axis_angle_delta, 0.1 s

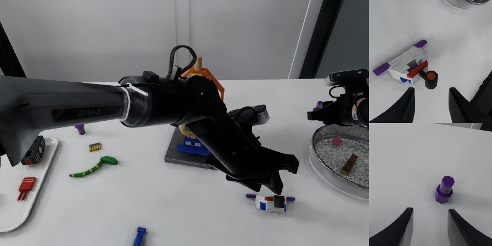R 515 -386 68, 80 2 -60, 8 -99 6, 32. L 267 -162 99, -7 -61 -79, -51 -66 55, 34. Camera -2 -21 470, 76 1 -65, 0 -100 -1

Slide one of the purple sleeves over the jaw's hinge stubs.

right position: 1.8 -1.3 0.2; rotation: 0.37 -0.65 0.66 5.3; gripper: 3.3
left position: 0.0 0.0 -0.1; rotation: 0.56 -0.26 -0.78 0.1; gripper: 3.4
